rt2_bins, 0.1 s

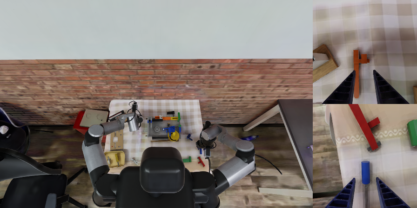R 259 -358 23, -29 2 -96, 9 100 0, 39. L 516 156 74, 50 2 -86, -1 -100 -3, 33. Camera 25 -4 1296, 45 0 -89, -1 -100 0

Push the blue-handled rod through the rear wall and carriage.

0 128 128 127 128 128 128 160 128 128 128 128 128 128 176
